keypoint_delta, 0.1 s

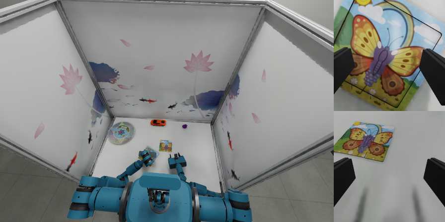R 88 1226 507, -13 57 81, 99 0 17, 72. L -147 1252 516, 3 94 34, 100 0 -8, 71. Camera 1294, 1 76 65, 100 -1 0

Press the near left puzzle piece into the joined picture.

R500500500504499501495499500 L500486504505500499496501500
